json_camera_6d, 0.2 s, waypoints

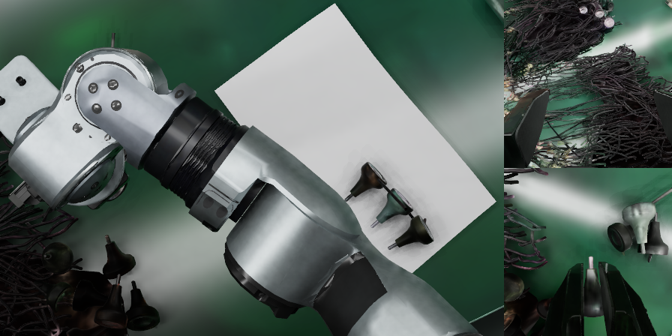R -132 0 670, -10 4 99, 73 -68 10, 10. L -346 107 510, 3 -73 68, 100 4 -1, 82. Camera 717, 2 -14 -99
{"right": {"position": [-0.132, 0.000, 0.670], "rotation": [-0.675, -0.737, -0.036, 0.731, -0.675, 0.100], "gripper": 0.010}, "left": {"position": [-0.346, 0.107, 0.510], "rotation": [0.017, -0.681, -0.732, 0.999, 0.035, -0.010], "gripper": 0.082}}

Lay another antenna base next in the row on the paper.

{"right": {"position": [-0.132, 0.000, 0.668], "rotation": [-0.673, -0.739, -0.033, 0.733, -0.672, 0.107], "gripper": 0.000}, "left": {"position": [-0.346, 0.107, 0.510], "rotation": [0.018, -0.680, -0.733, 0.999, 0.035, -0.008], "gripper": 0.082}}
